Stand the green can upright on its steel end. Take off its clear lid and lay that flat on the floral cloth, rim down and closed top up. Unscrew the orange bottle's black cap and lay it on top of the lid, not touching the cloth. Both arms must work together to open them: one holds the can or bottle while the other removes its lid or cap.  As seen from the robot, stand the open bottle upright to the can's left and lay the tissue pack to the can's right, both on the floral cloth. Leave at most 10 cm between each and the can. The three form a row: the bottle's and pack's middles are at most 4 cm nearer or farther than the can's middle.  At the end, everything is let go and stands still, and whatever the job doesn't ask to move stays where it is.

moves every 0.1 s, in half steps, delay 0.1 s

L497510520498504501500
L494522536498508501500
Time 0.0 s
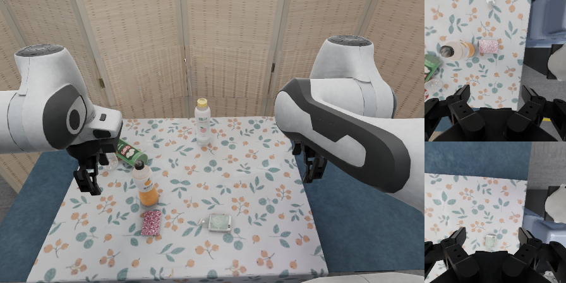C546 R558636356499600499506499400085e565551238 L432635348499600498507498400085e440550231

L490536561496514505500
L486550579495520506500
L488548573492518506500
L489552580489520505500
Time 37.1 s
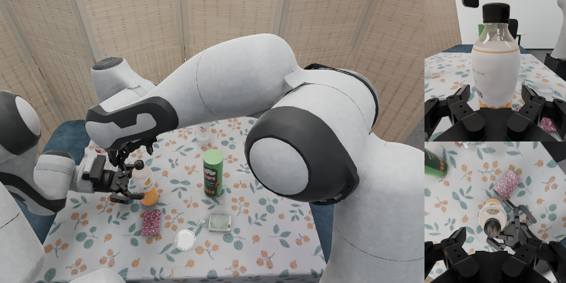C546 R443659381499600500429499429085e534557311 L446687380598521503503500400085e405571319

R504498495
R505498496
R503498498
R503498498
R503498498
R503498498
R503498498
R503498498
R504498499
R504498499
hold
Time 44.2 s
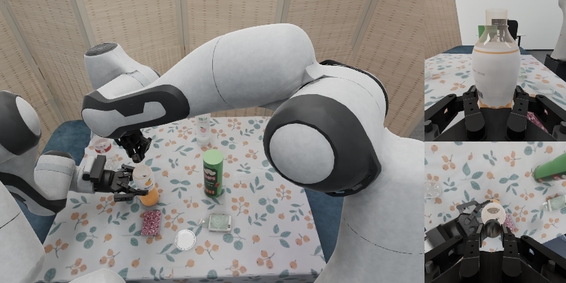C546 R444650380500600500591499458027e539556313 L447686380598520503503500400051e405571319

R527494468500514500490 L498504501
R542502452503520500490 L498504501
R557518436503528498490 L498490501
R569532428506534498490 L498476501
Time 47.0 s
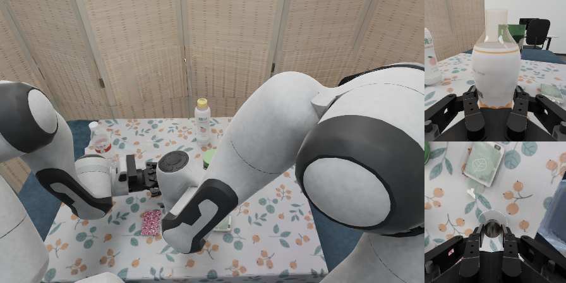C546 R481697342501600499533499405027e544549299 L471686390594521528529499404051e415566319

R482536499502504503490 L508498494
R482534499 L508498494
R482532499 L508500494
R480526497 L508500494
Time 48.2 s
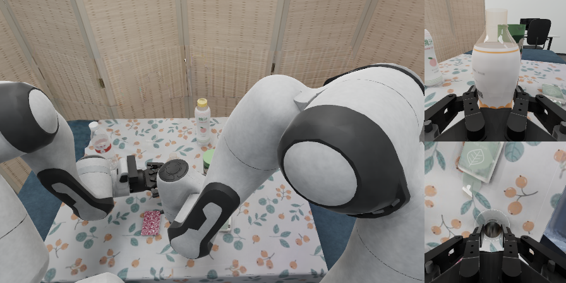C546 R479702342500600500531500405027e541551305 L471686389593520529530500405051e415566319

L503498493
L503498493
R503494500 L501498492
R503494500 L500498493
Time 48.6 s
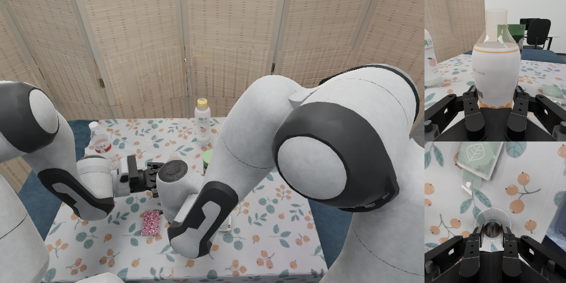C546 R478704342500600499531500405027e541552306 L472686389593520529530500405051e415566319

R502494499 L498498494
R502494499 L498498494
R502494499 L498498494
R502494499 L498498494
R502494499 L498498497
R502494499 L496498498
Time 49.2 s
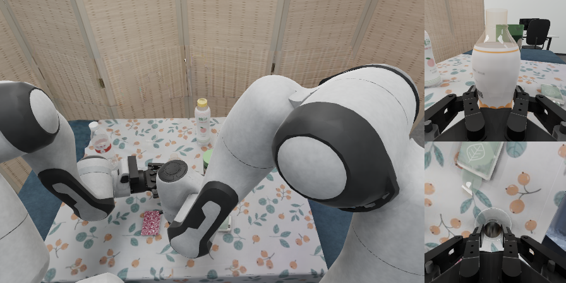C546 R478704342500600500531500405027e541552306 L472686389594520529529500404051e415566319

R502494499 L496500501
R503494500 L497500502
R504494499 L495500504
R504496499 L495498504
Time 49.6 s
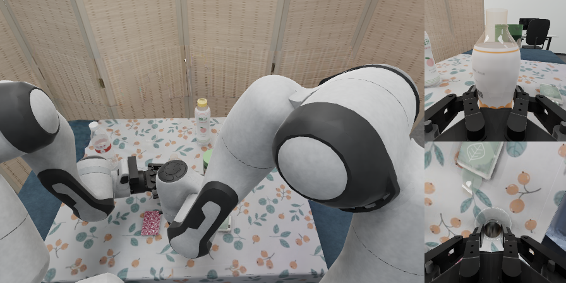C546 R478703342499600500531500405027e541552306 L472686388594520529529500404051e416565319

R504498499 L495498504
R506500498 L497498502
R506500495 L498498504
R506502495 L498498504
R505500496 L498498504
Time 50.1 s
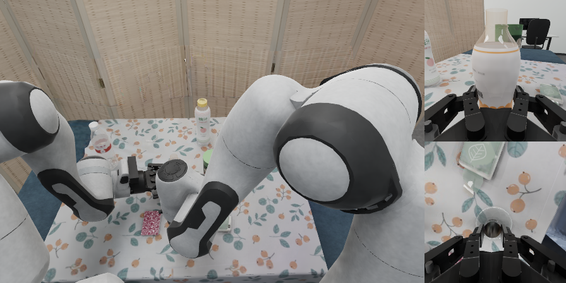C546 R478703342499600500531500405027e541552306 L472686388594521529529500404051e416565319

L498498504
L498498504
L498498504
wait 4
R500500500499502498540 L501500502500500500534
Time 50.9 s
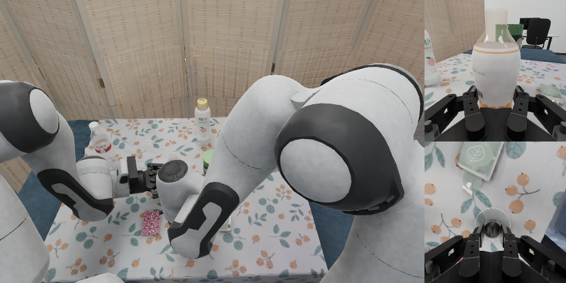C546 R478703342500600500531500405027e541552305 L472686388593521529530500405051e416565318

R500498500499502498540 L500500503500500500534
R500474500500502500540 L490500500500500500534
R498452501500504500540 L482498496500500500527
R510446507500508500533 L471496491502500499516
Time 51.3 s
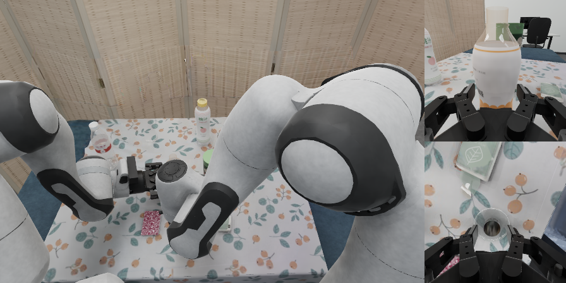C546 R479703341500600500530500405048e541552305 L471687388593521529530500405069e416565318

R526450516501508502521 L465494489
R553476526501512502509 L457492485
R577502531500514500500 L454488481
R591516533500516500500 L457486482501502494500
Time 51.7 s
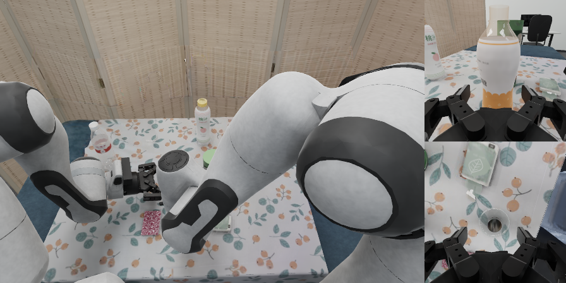C546 R481695343500600500522500402081e544548298 L466688387593523530530500405085e414565318

R594518538498518501500 L462484481501502494500
R583514536499516506500 L468484483501502494500
R579512544501518504500 L471484484501502494500
R573510546502518506500 L472482486501502494500
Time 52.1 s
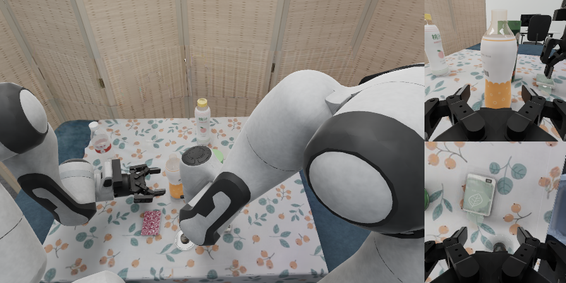C546 R494697347502600499512499401081e547547297 L459688386593523530530500405085e412565316

R561508543504516505500 L475482486501502494500
R547516538504516505500 L475480486501502494500
R534524530502514503500 L475480486503502493500
R521526522502510503500 L482480489503502493500
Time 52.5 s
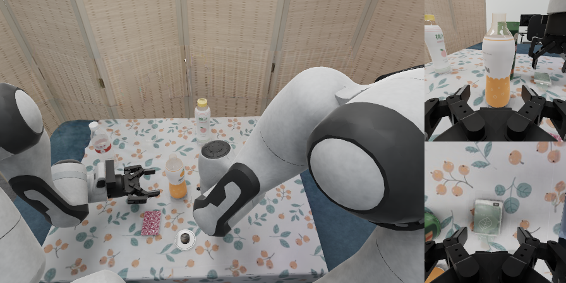C546 R505699354502600499500499400081e549547299 L454687384593524529530500405085e411564315

R508534514501508504500 L487482489503502493500
R497540507501504504500 L491482491501502494500
R491546504 L496484491501502494500
R490548503498502504500 L496484491501502494500
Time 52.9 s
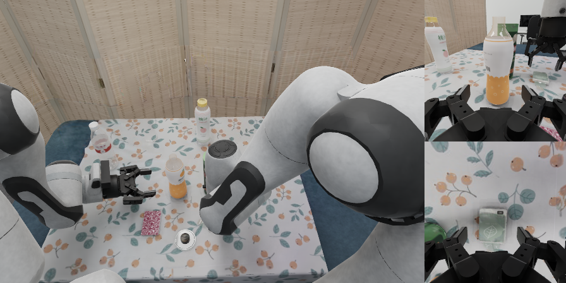C546 R508700356502600501495501400081e550547299 L452686383593523530530500405085e410564314

R487548502 L496484491501502494500
R486548505 L496484491501502494500
R486546508 L495484489501502494500
R484542509 L496484491503502493500
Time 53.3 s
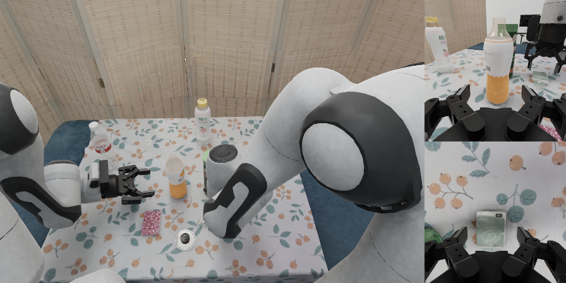C546 R509703355501600500493500400081e550549303 L451686383593524529530500405085e410564314

R484536509 L499484491503500493500
R484530512 L500486493503500493500
R484526512 L501488492501502494500
R485524513 L504488492501502494500
